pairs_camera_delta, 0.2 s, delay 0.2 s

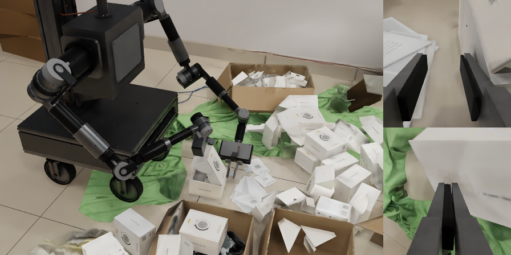R 55 89 1941, 12 43 89, -22 89 -40, 0. L 184 225 2012, -24 90 -36, -96 -15 25, 24. Camera 1387, 0 -83 -56

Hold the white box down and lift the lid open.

R: position x=+5 y=-3 z=-4 rotation rx=-0.3 ry=+0.0 rz=+0.5 | L: position x=+1 y=+0 z=-1 rotation rx=-0.1 ry=+0.0 rz=-0.2 grip=+1
